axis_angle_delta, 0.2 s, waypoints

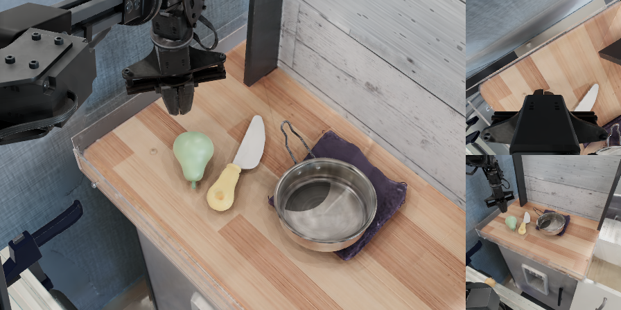R 281 192 59, 0 0 -100, 89 -46 0, 0. Camera 38 -185 609, 36 43 -83, 76 -64 0

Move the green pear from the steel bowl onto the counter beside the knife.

position: -0.6 -1.6 0.5; rotation: -0.21 0.34 -0.92 1.8; gripper: 4.1
